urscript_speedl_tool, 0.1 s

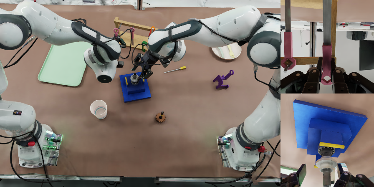R -8 971 592, -57 77 -28, 44 1 -90, 63. L -124 929 825, 10 24 97, -100 3 9, 13. Camera 1100, 2 90 44, 100 -2 0

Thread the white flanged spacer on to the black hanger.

speedl(in_tool([-0.005, 0.000, -0.001, 0.00, 0.00, 0.00]), a=5) # right
rq_move(68) # right
speedl(in_tool([0.002, -0.003, 0.004, 0.00, 0.00, 0.00]), a=5) # left
rq_move(255) # left
